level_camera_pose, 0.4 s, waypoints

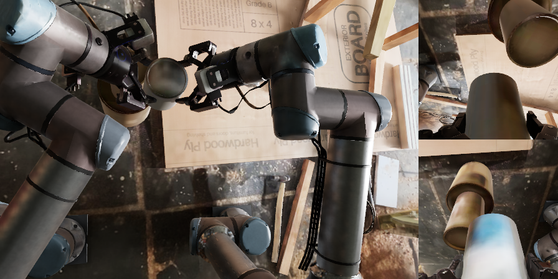R 106 647 226, -64 77 -2, 3 0 -100, 81. L 47 647 225, 64 77 2, -4 1 100, 80. Camera 1118, 27 95 15, 96 -27 0
R527662307436577498503500400081 L512662306564577502496501600080

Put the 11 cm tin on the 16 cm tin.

R514663318436577498503500400041 L499663317564577503496500600040
